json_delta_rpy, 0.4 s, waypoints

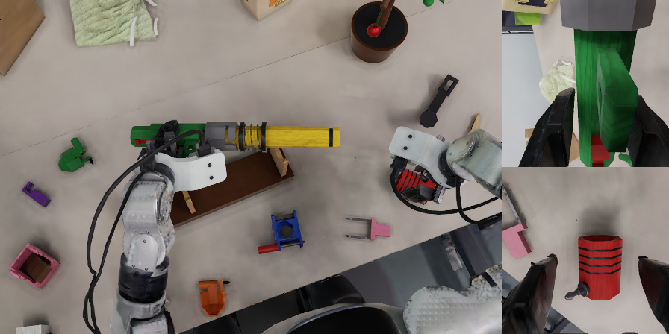R 215 -269 63, 17 20 -96, 70 -71 -2, 61. L 381 75 145, 71 -34 -62, -61 14 -78, 30. Camera 66 65 940, 28 -10 -96, -33 -94 0

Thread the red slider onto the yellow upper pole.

{"right": {"position": {"x": -4.1, "y": -3.9, "z": -7.7}, "rotation": {"roll": -0.5, "pitch": 0.2, "yaw": -0.2}}, "left": {"position": {"x": 4.3, "y": -3.0, "z": 0.9}, "rotation": {"roll": -0.1, "pitch": 0.3, "yaw": 1.0}, "grip": 0.00}}
